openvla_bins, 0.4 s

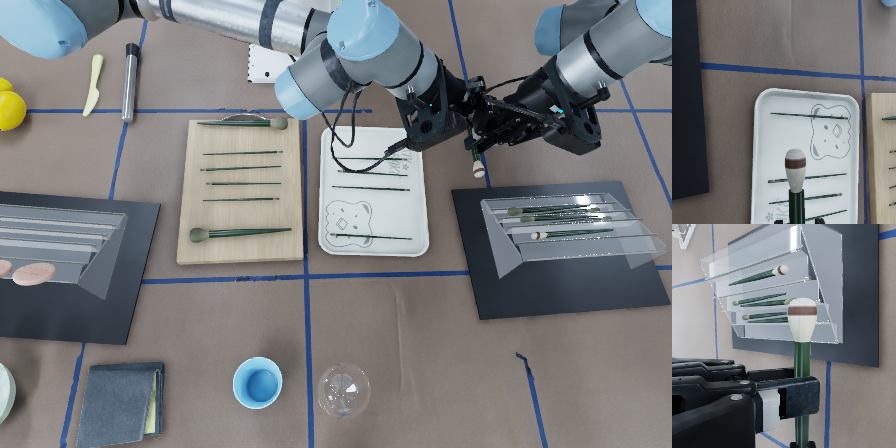R 223 -177 741, 64 19 74, -76 30 58, 8. L 235 -134 721, -49 37 78, -87 -17 -46, 24. Camera 808, 6 -41 -91

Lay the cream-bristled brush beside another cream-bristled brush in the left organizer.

128 128 128 128 128 128 8 128 128 128 128 128 128 0
